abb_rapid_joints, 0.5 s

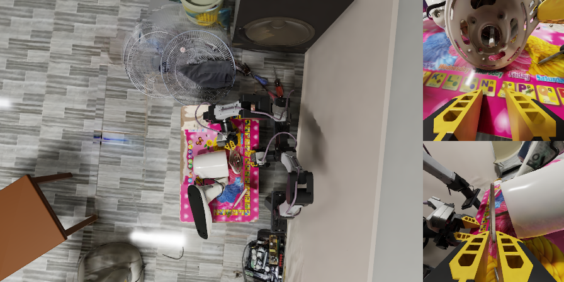R joints 2 122 67 -74 -67 -104, 258 -77 78, -27 91 -30, 90 13 -43, 8. L joints -88 115 53 -38 -56 -102, 151 -26 13, 82 13 -55, 16 -99 0, 35. Camera 357 -47 1529, 0 -4 -100, -100 -4 0
T_ROB_R: MoveAbsJ [1.5,121.8,67.1,-73.7,-66.8,-103.8], vmax, fine, tool0;
T_ROB_R: g_MoveTo 8.3;
T_ROB_L: MoveAbsJ [-87.6,114.9,53.2,-38.0,-55.5,-101.9], vmax, fine, tool0;
T_ROB_L: g_MoveTo 35.0;

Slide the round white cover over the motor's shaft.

T_ROB_R: MoveAbsJ [1.6,118.2,66.1,-70.1,-66.6,-105.8], vmax, fine, tool0;
T_ROB_R: g_MoveTo 0.0;
T_ROB_L: MoveAbsJ [-84.2,111.8,49.1,-31.2,-56.2,-94.0], vmax, fine, tool0;
T_ROB_L: g_MoveTo 34.0;
